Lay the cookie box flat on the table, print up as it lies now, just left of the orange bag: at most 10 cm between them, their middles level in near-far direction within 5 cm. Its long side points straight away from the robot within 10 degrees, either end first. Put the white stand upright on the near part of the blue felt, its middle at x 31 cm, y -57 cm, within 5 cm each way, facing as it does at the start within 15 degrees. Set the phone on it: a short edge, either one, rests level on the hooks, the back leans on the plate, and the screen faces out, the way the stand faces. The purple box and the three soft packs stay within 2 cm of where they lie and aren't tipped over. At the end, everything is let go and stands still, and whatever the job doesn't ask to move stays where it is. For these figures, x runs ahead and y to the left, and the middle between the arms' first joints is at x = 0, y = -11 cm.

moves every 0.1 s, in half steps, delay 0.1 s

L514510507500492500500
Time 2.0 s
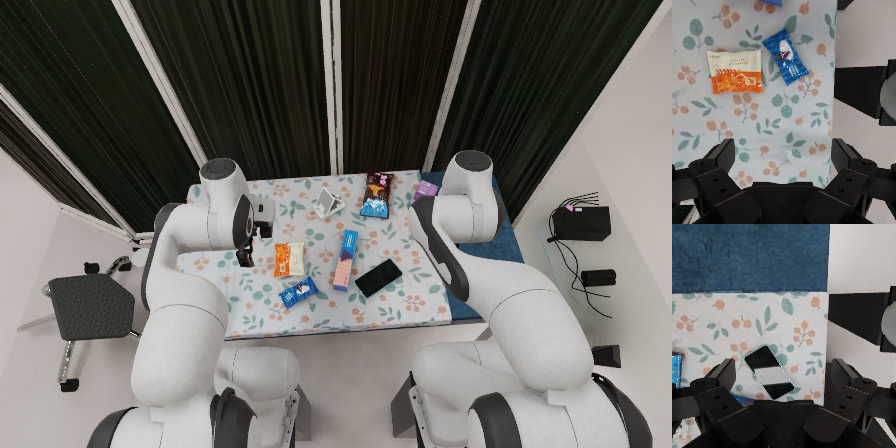C559 R567737375500600499505499400085e572650258 L441736371499600499503499400085e447651254

L529522512500482500500
L562548526500462500500
L594574538500446498500
L619600548498432498500
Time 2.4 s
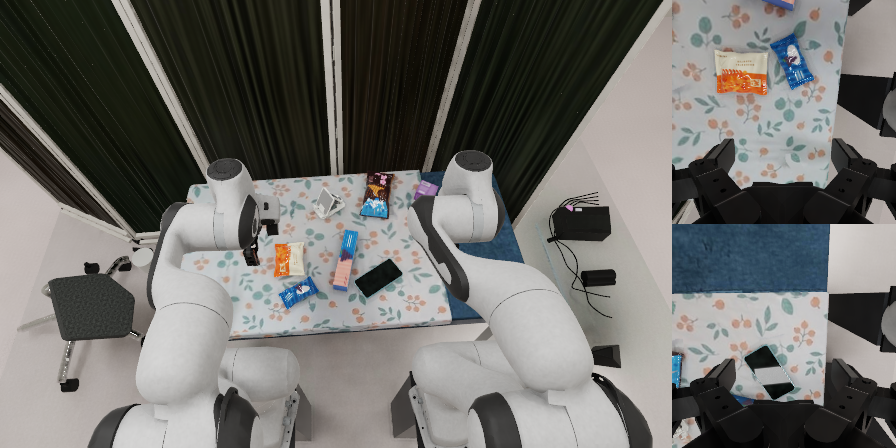C559 R567737375500600499505499400085e572650258 L446737373498600501514501401085e448650255

L633616553496422498500
L639622557494418496500
L640622559494416496500
L638620563494414494500
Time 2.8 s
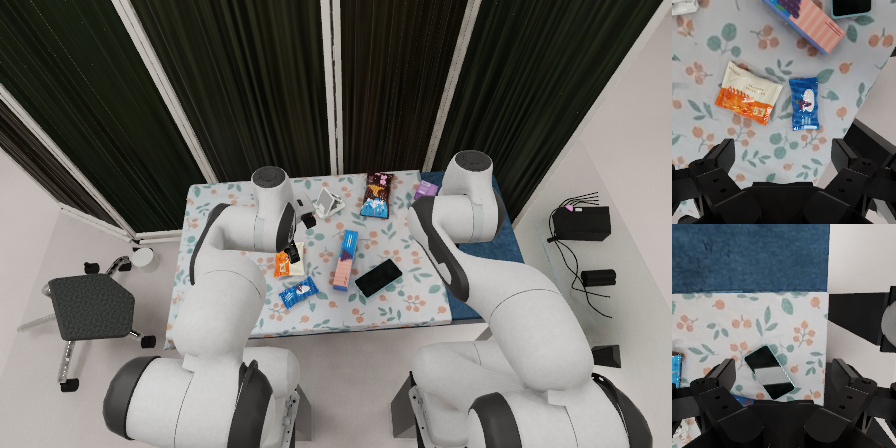C559 R567737375500600499505499400085e572650258 L465751380497600502551503414085e452646268

L640616567494414494500
L640614571494412494500
L641614573494414494500
L628614571494422494500
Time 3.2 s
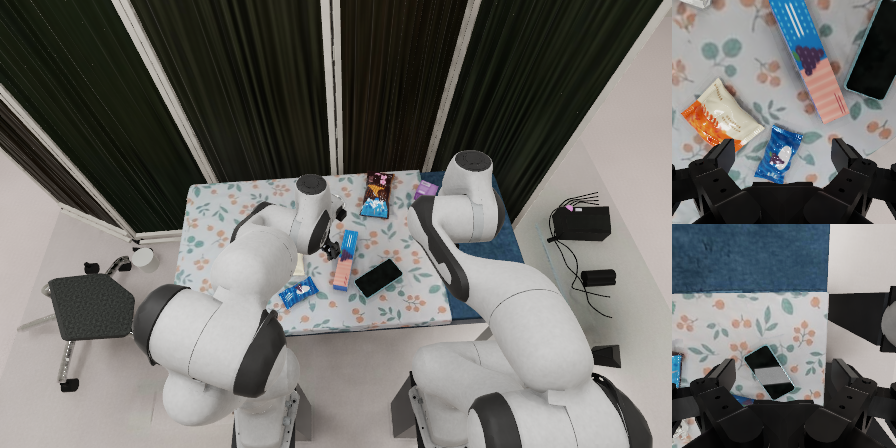C559 R567737375500600499505499400085e572650258 L486767388497600502583503444085e455643290

L616616566494430494500
L581604551494450494500
L554590538494466496500
L528560524494482498500
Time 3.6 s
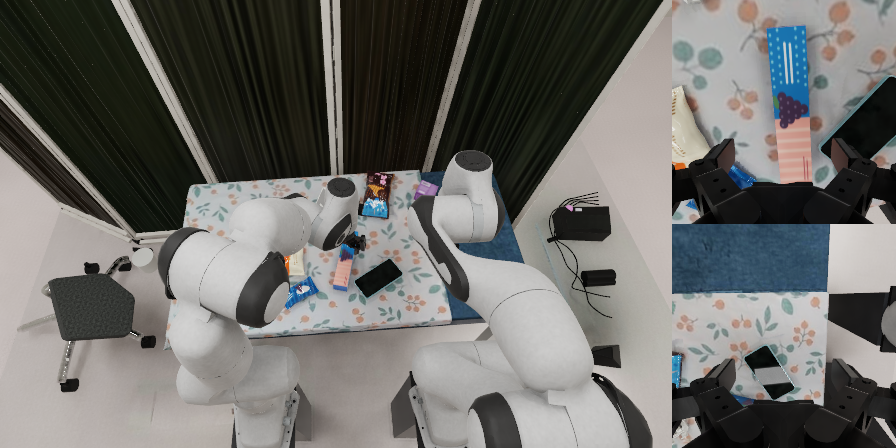C559 R567737375500600499505499400085e572650258 L501782395499600501597501475085e455646314

L513532515498490500500
L503512510
L499504508
L500504506
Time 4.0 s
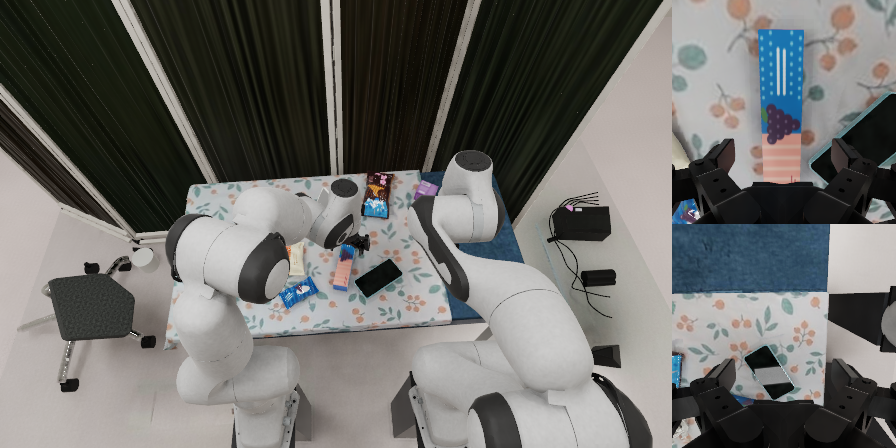C559 R567737375500600499505499400085e572650258 L504787397500600498598499480085e454649323

L498504506
L500504504
L500504502
L500504502
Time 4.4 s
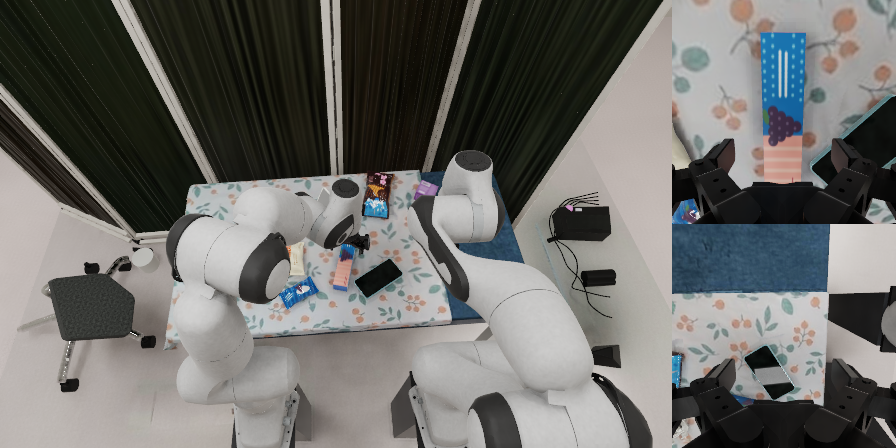C559 R567737375500600499505499400085e572650258 L504787397499600500598501481085e454649323

hold
hold
hold
hold
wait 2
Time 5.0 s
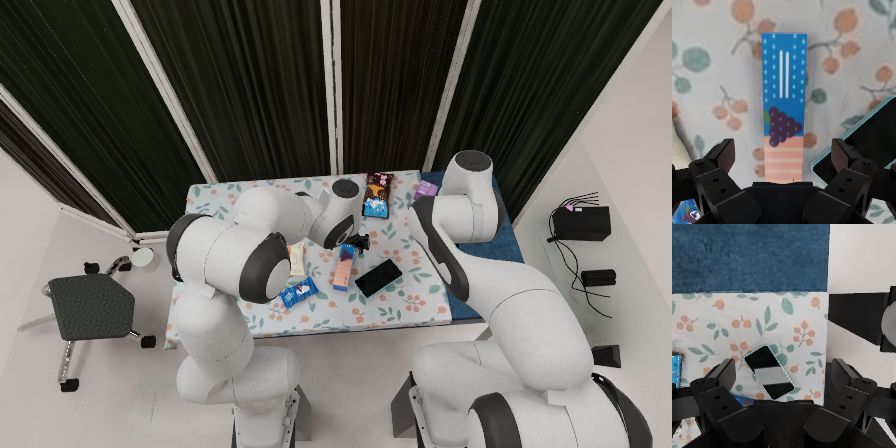C559 R567737375500600499505499400085e572650258 L504787397499600500598501481085e455649323

hold
hold
hold
hold
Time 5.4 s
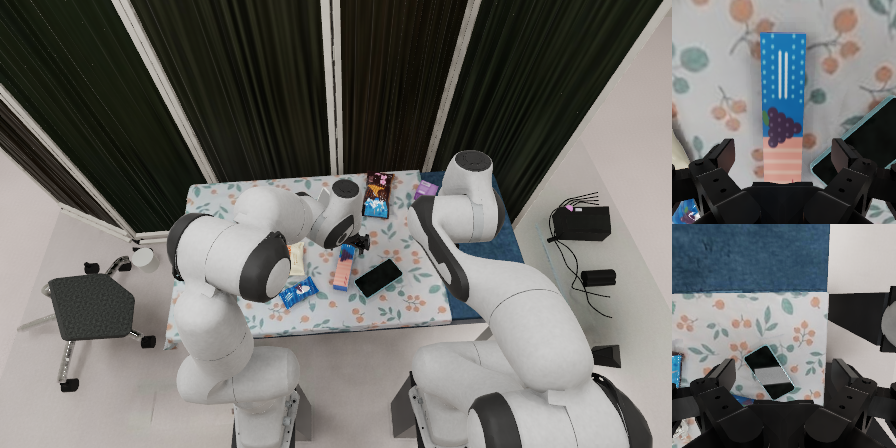C559 R567737375500600499505499400085e572650258 L504788398499600499598501481085e454650324

hold
L500516502
L502534504
L502558504
L504576502
L506582500
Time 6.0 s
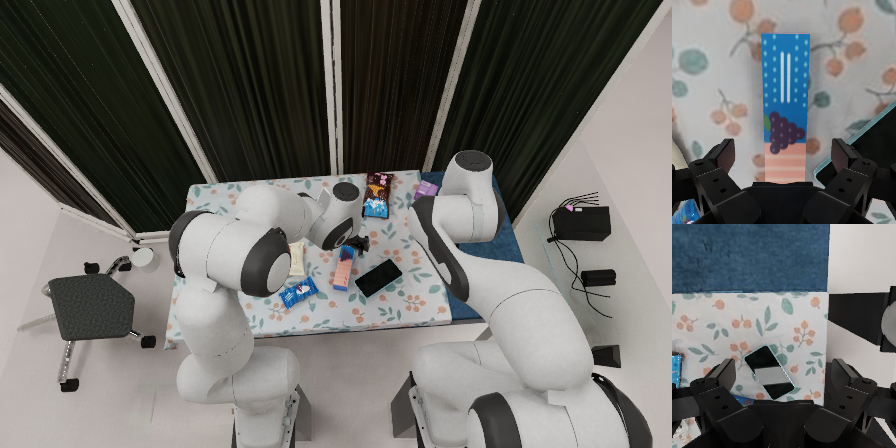C559 R567737375500600499505499400085e572650258 L503792398499600501598502480085e454651327

L506578500
L506564500
L506552502
L504528504500500500479
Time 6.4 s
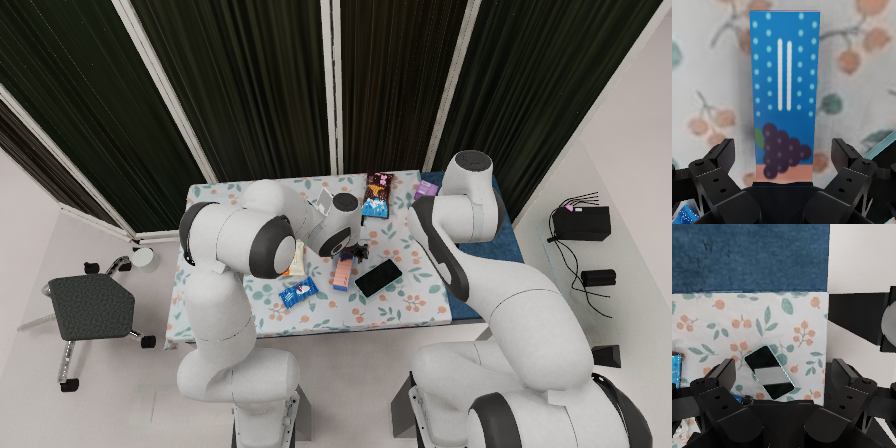C559 R567737375500600499505499400085e572650258 L503803397499600499598501480085e455657336

L504510506500500500479
L504498506502500500474
L502492506502500500489
L500490504502500500460
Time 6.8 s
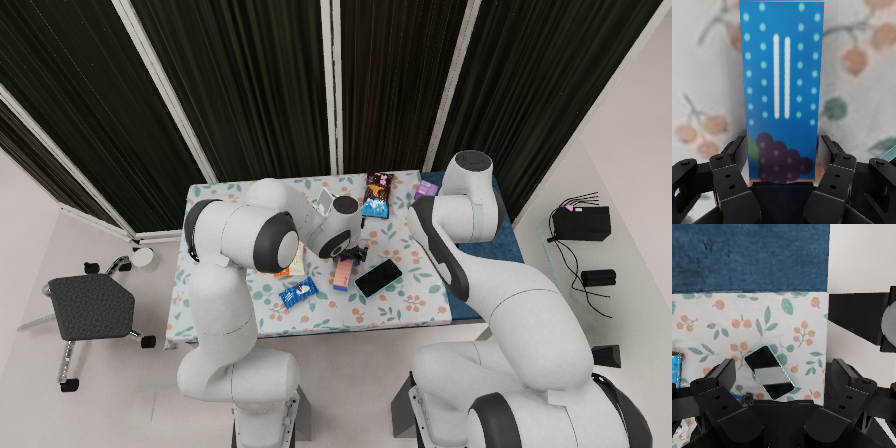C559 R567737375500600499505499400085e572650258 L504807398499600499598500480060e456659339

L502492502502500500460
L502492500500500500460
L498490496500500500460
L498490496500500500462
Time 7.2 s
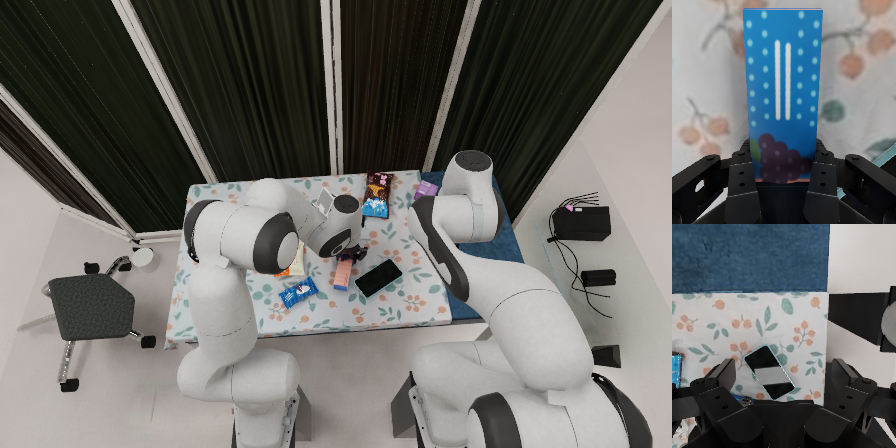C559 R567737375500600499505499400085e572650258 L504806398499600499598501480038e456658338

L498488496500500500462
L498478494500500500462
L496466494
L497440492
L497414492
L493400491
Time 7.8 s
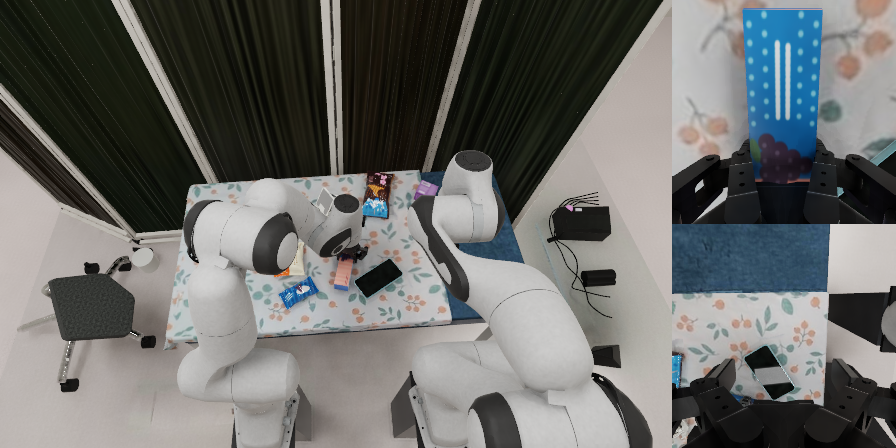C559 R567737375500600499505499400085e572650258 L505804398500600499598500481038e456658337

L489396491
L485420487
L485446483
L485470479
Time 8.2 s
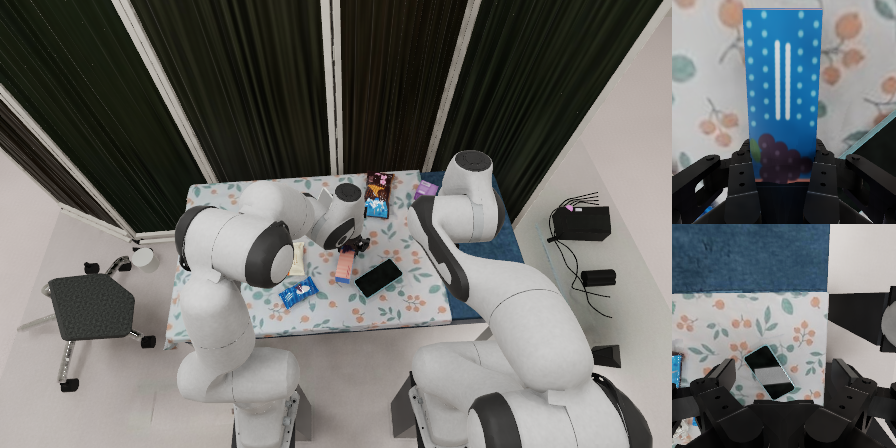C559 R567737375500600499505499400085e572650258 L505793400499600501598501481038e455653330

L486482475
L487486477
L487484479
L489482483
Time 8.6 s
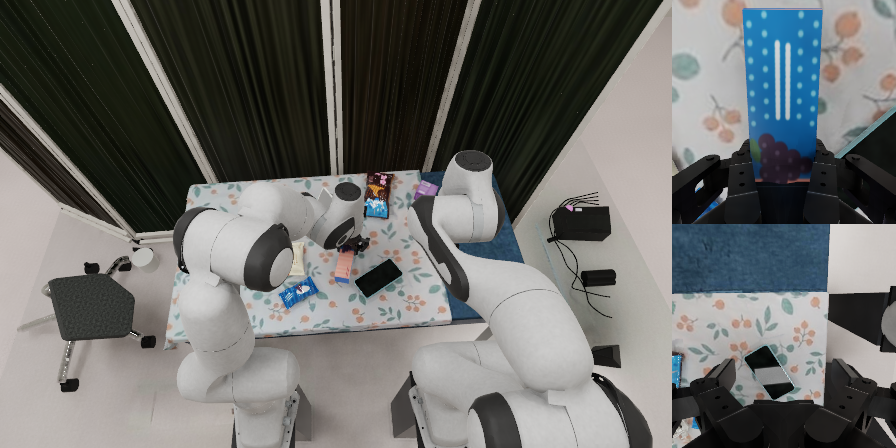C559 R567737375500600499505499400085e572650258 L505792399499600500598501481038e455652328

L491484487
L494486494
L498492496
hold
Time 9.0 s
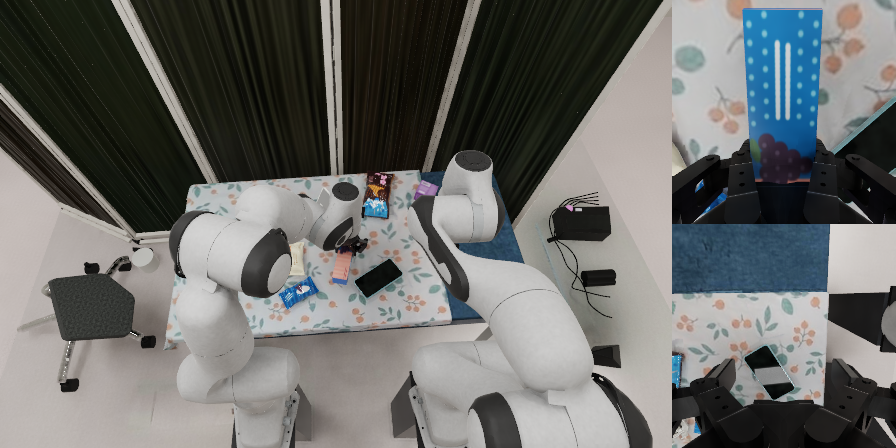C559 R567737375500600499505499400085e572650258 L503790397499600499598501480038e455651325

L502504502
L502506502
L504506504
L504506504
L504506504
L504506504
L504506504
L504506504
R485506513500498500500 L482506503498498498490
R470512526500494500500 L462504503498496498490
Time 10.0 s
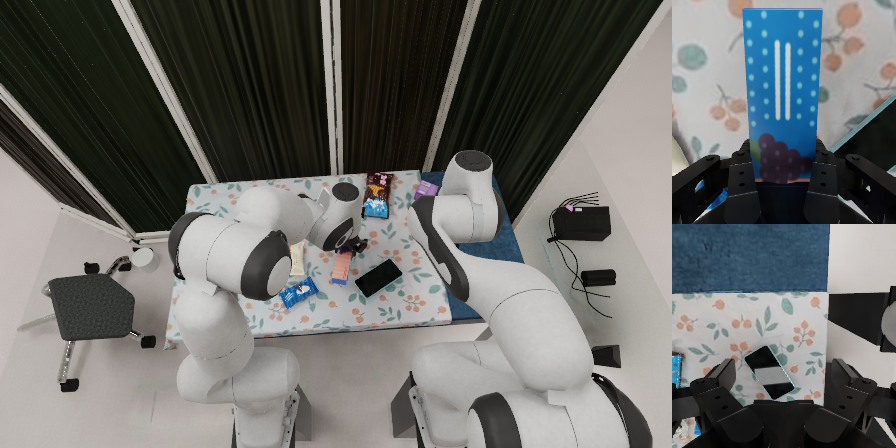C559 R567737375500600499505499400085e572650259 L503790397499600500598501480038e454650324

R436526554500488500500 L414500502500492500490
R405540578498484500500 L374498500502488500490
R375554604496480502500 L336492495504484500490
R358564621492478501500 L312482492506482502490
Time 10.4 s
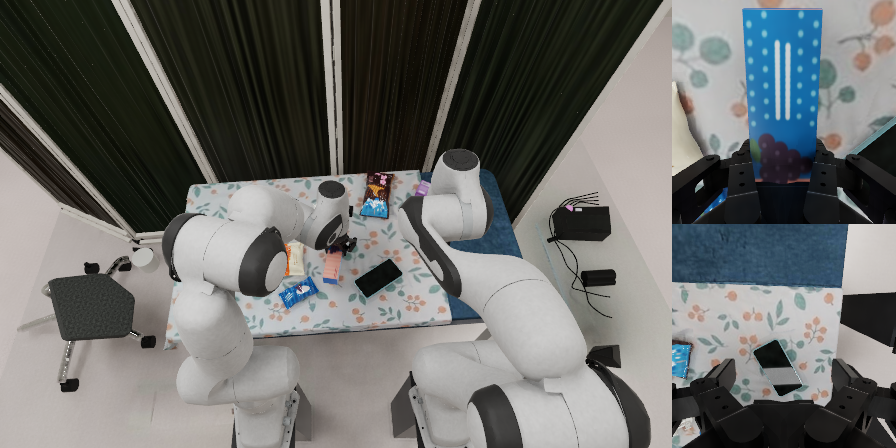C559 R560739381502600503512502401085e571648264 L493792398501600497599499484038e452650324

R351570631490478503500 L300476487506482504490
R349572634490478503500 L303472485508482505490
R351572635492480503500 L309472483508482505490
R351572635492480503500 L313474484508482505490
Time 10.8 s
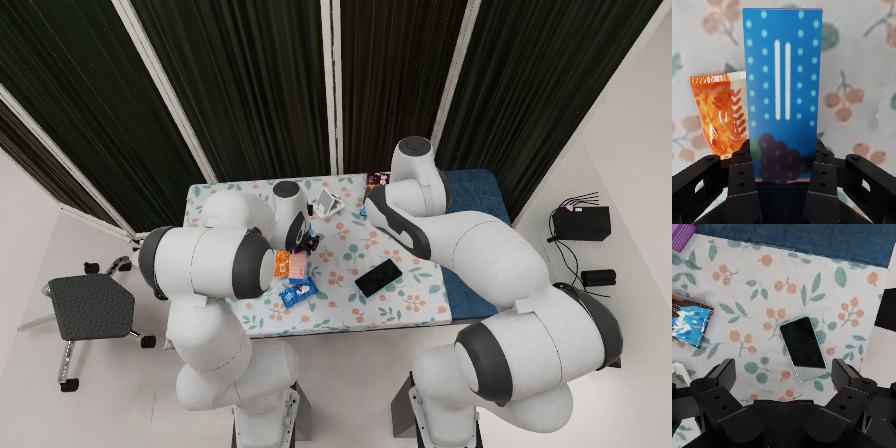C559 R540747398501600502525502403085e568643288 L463791398501600496600499494038e447647319

R353568633494478502500 L319496484506482504490
R355568635496478500500 L325516486506482502490
R359566635496478498500 L362554489504486502490
R359568637498478498500 L398586493504490502490
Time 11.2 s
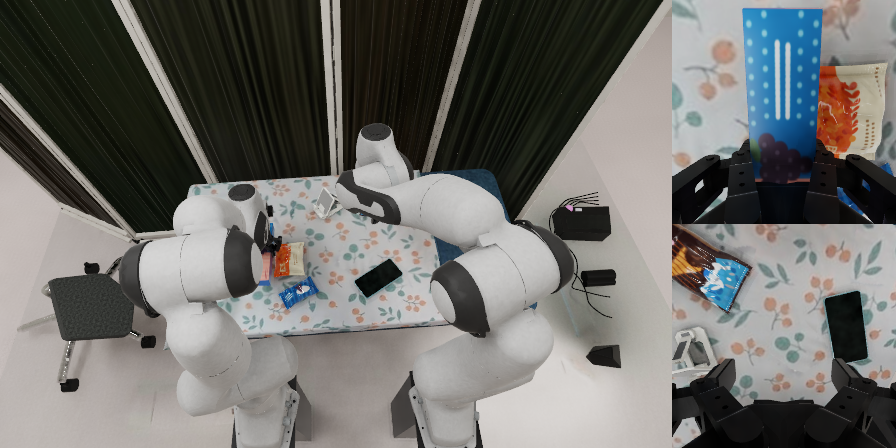C559 R518755415499600501537501407085e562646314 L435791397500600498600500504038e441647317

R359568637498478498500 L448594499
R359570637498478496500 L482590503
R369574628496478496500 L500560506
R378576618496480496500 L501528512
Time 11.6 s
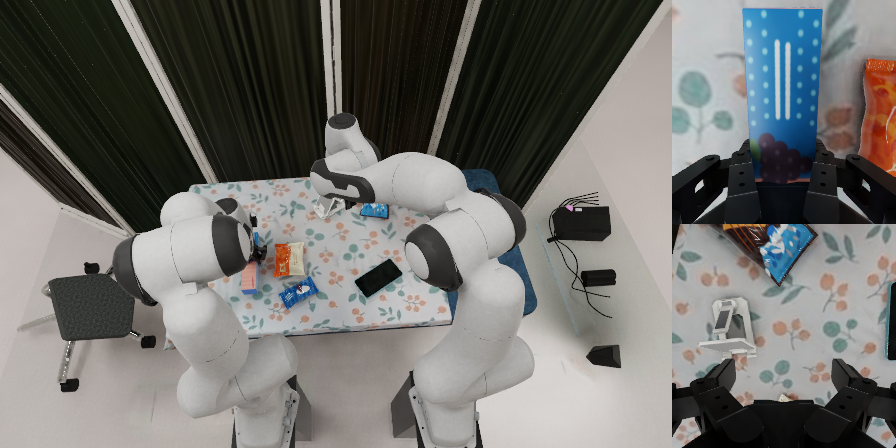C559 R498763433498600501548502412085e555656336 L425803394501600499600499507038e435650325

R412574590496486496500 L499506516
R442570566498490496500 L499498518
R471548540498494496500 L499498518
R490526523498496494500 L499498518
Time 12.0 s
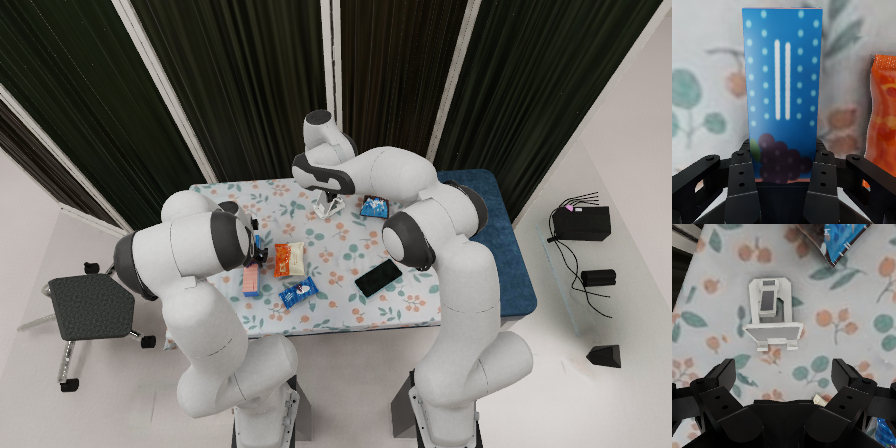C559 R484773445498600500553501415085e548670350 L425805394501600498600499507038e434652327

R501508512500496494500 L499498518
R504498506500496494500 L499498518
R502500504500496494500 L499498518
R504502500500496494500 L499498518
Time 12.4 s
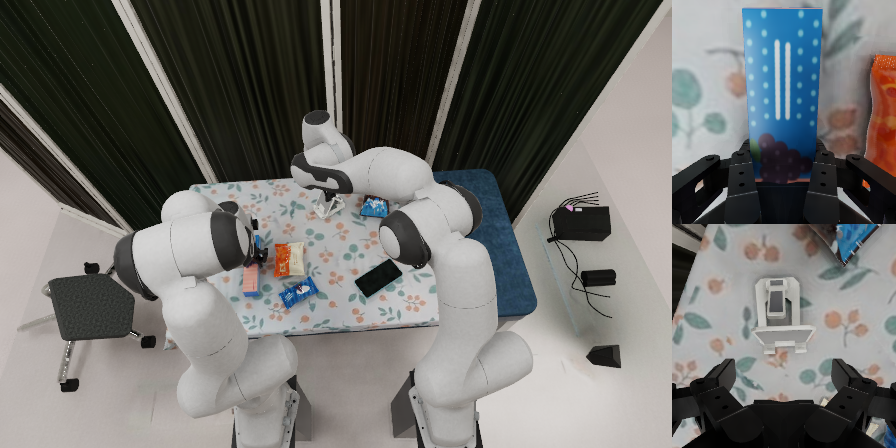C559 R483775447498600500553501415085e546673352 L425805394501600498600499507038e434652327

R502504500 L499498518
R500506502 L499498518
R500506502 L499498518
R502506504 L499498518
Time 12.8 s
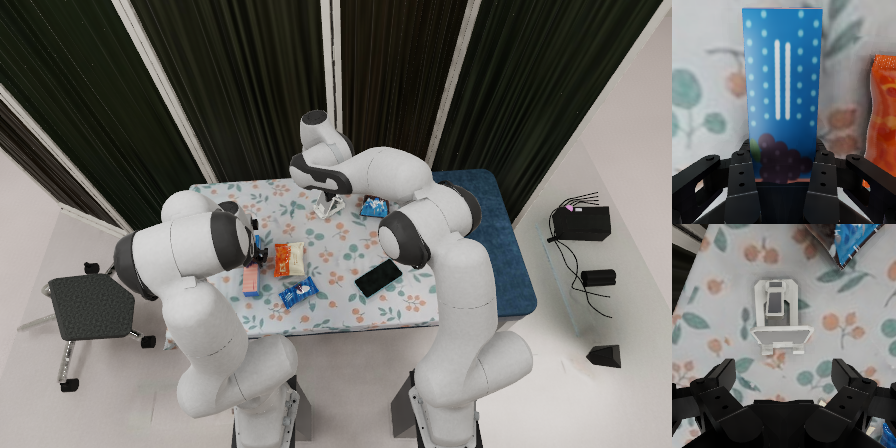C559 R484775447500600500555500416085e546673352 L425805394501600498600499507038e434652327

R502504504 L499498518
R500502504 L499498518
L499498518
L499498518
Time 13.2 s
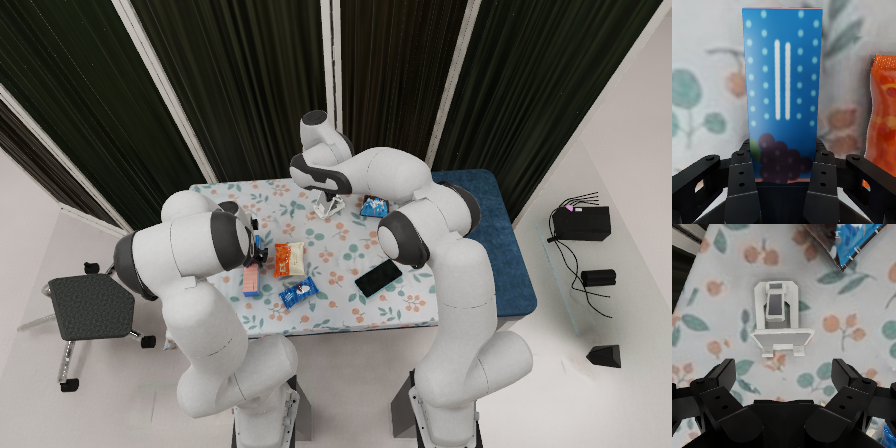C559 R484776447500600500555500416085e546673353 L425805394501600498600499507038e434652327

L499498518
L499498518
L499498518
L499498518
L499498518
R510512507500498500500 L499498518502500504536
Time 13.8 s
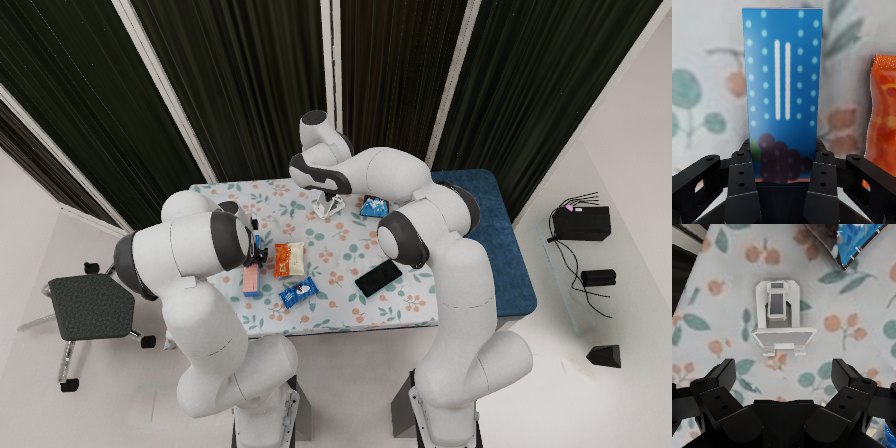C559 R484776447500600500555500416085e546673353 L425805394501600498600499507038e434652327

R515524515500496500500 L499498518502500504536
R517546517 L499498518502500504536
R515564519 L499500514502500504528
R507572514 L501484508502500504516
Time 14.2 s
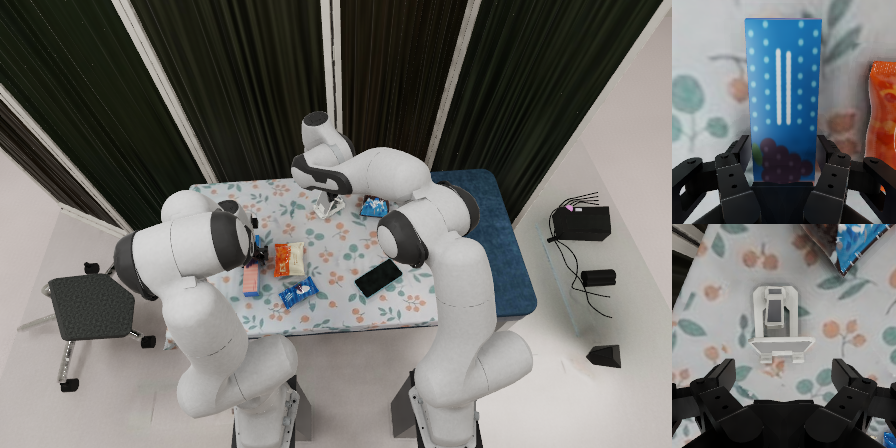C559 R486779448501600499555499417085e546675354 L425805395500600499600500507063e434652327

R501572512 L502468502500500502505
R497560508 L497428492
R497546508 L493388484
R497526508 L486348463
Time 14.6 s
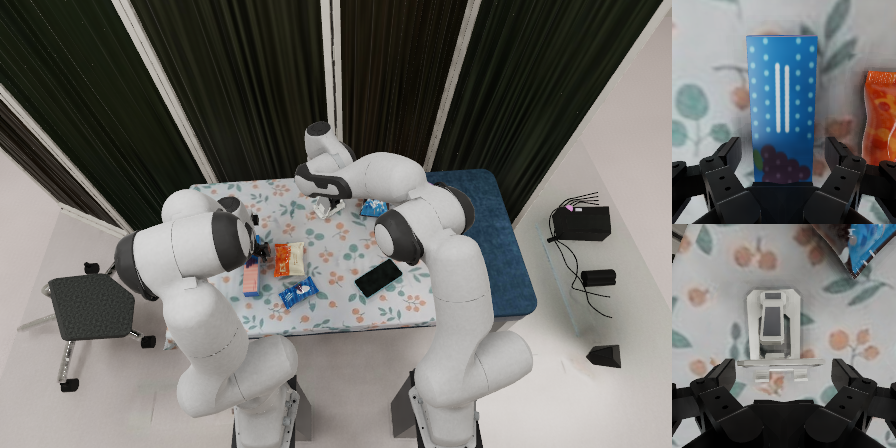C559 R487789449502600499556498417085e545679357 L424802397499600499600501507074e435651325

R497510508 L480324445
R497500508 L478336432
R495496508 L481360425
R498496506502498502460 L492412433
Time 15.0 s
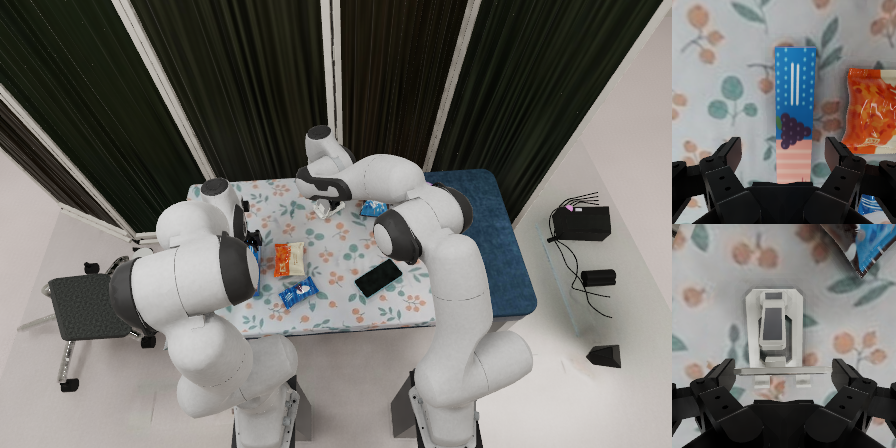C559 R487792449501600499556499417085e545680358 L421780395498600498600502507074e442644308

R500496502500498502460 L499458448
R500496500500498502460 L504488462
R502496498500500502460 L506504470
R502488496498500502460 L506504474
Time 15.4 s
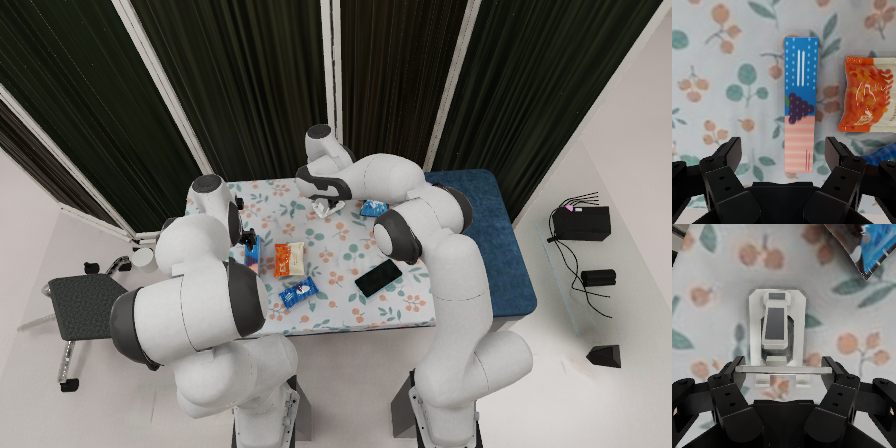C559 R486791450501600500557500418067e545680358 L420771391497600499600503507074e447642297

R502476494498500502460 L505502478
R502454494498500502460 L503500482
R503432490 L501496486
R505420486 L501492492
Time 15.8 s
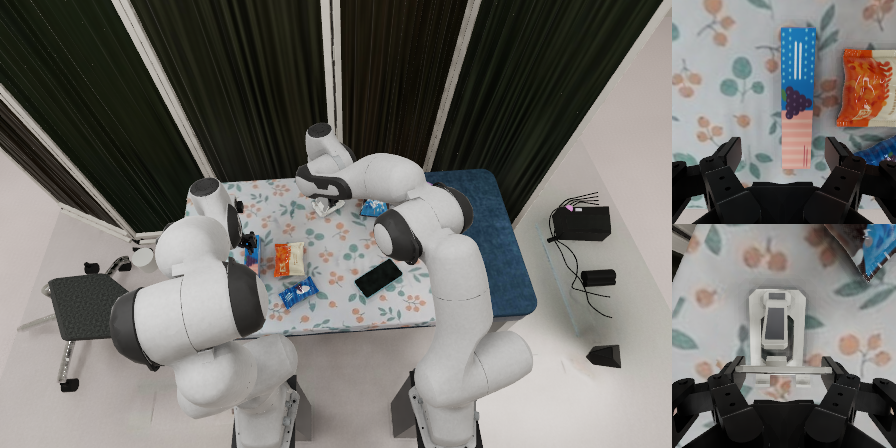C559 R486789451500600501557501418067e545680357 L420773388500600498600500507074e447642296

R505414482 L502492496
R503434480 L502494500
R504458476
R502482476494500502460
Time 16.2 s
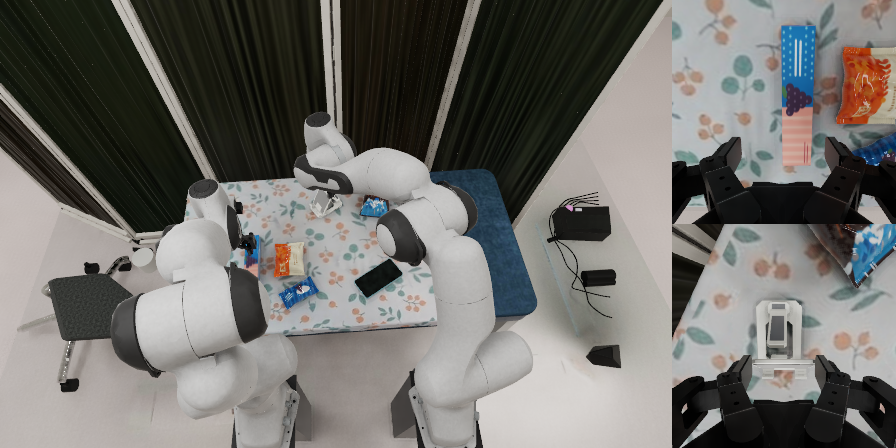C559 R486779452501600502557502418052e546677355 L420772387499600500600501507074e448642294

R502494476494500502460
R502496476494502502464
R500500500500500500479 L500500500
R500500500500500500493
